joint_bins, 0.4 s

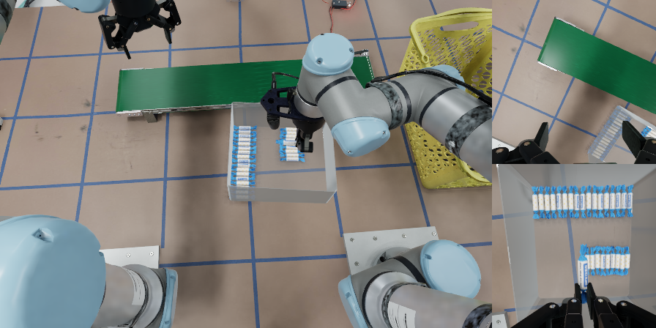R joints 107 -101 125 -114 -90 -66, 323 -131 168, 0 0 -100, 99 -11 0, 11. L joints -96 -90 -89 -91 93 -32, 477 199 342, -1 5 -100, 43 -90 -5, 89. Camera -38 20 897, 39 -2 -92, -6 -100 -1

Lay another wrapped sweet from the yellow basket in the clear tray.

128 147 143 94 128 128 0 128 128 128 128 128 128 255
